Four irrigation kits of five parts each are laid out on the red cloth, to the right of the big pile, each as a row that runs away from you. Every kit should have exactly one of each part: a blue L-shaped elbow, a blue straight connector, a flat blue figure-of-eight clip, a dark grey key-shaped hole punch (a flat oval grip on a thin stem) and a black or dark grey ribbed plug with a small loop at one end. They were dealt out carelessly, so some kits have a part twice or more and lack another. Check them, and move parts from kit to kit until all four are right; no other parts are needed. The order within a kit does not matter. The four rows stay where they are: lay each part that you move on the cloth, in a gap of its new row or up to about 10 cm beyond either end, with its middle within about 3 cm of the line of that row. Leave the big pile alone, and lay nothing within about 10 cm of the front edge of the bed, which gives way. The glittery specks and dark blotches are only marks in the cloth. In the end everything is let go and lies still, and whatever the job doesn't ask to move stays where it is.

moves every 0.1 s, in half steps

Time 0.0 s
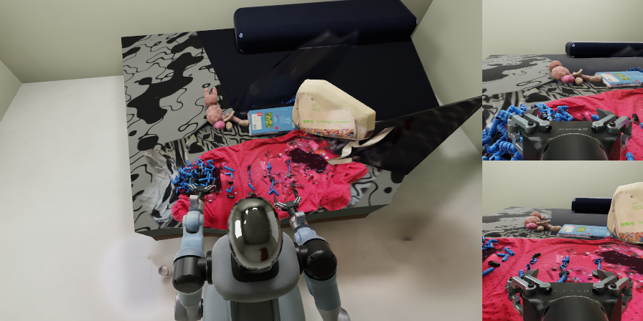C557 R550810403477529593597498525104e582783244 L444807426506526596600500494104e441802263

R498506508488492495460 L494498500
R495514516474482492460 L488498499
R496500526475478490460e587518580 L484496499e450490497
R496502526477480489465e593512590 L482496499e438486496
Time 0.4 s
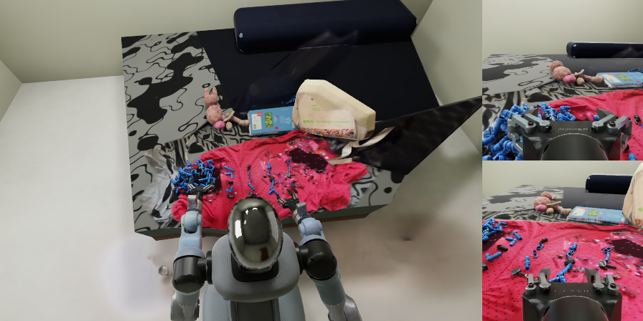C557 R549814404469545584594499535063e591785252 L442807426506526596600499495104e438801263

R497506524477478487477 L484494497
R495510522475478486488 L484494497
R499514522475480484500 L478494497
R501528514471476478500e685338686 L474496496e458486495
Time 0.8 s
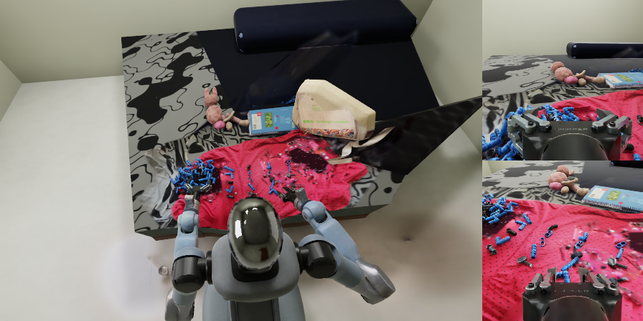C557 R547816409461564566586500551040e624770283 L438805426506526596600499494104e432799263

R505528514473478478500e616350669 L484498497e458486497
R505526516475480478500 L496500498
R505524518477480479500 L504502498
R509522521477480479500
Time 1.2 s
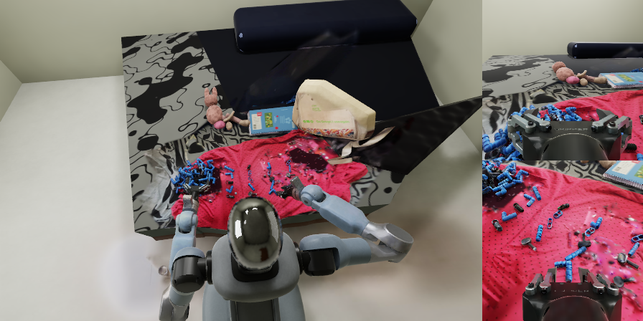C557 R546821410462579548578500563040e639746311 L436805425506526596600500494104e427798263

R511520519479480481500e496384626
R515520517479482479500e485380619 Le480492499
R521516519481484479500e477386609 Le478492501
R523508517487490483500e479412577
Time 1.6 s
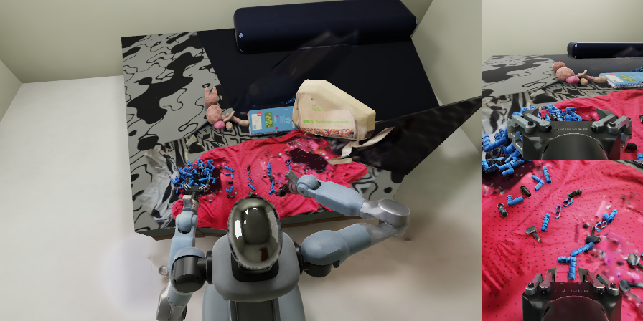C557 R544825411464587533570502571040e637730330 L436805425506526596600500494104e425797263

R525506520491492483500e476424565
R513508515491490485500
R504512506489488487500
R505510508491492489500
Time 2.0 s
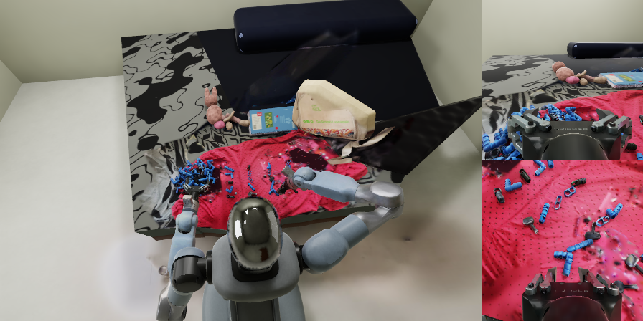C557 R546828413471593523564501577040e631717344 L436805425506526596600500494104e425797263

R508506506494496494500
R506502504e491484511
R504500502
hold
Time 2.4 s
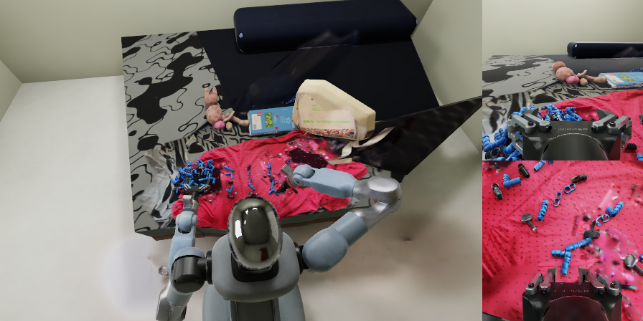C557 R547828413473594521563501577040e629713347 L436805425506526596600500494104e424797263

hold
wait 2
R492518505500508500500
R485532509500514500500
R486534505500512500500
